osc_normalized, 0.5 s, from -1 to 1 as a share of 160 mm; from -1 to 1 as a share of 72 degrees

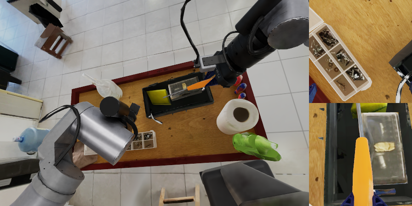R 415 43 155, 4 60 -80, 99 -10 -3, 21. L 339 366 196, 25 24 -94, 71 -71 1, 102. Camera 208 138 703, 33 20 -92, -25 -92 -29

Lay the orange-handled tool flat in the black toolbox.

[-0.077, 0.141, -0.346, -0.013, -0.013, 0.050, 1.00, 0.000, 0.000, 0.000, 0.000, 0.000, 0.000, -1.00]
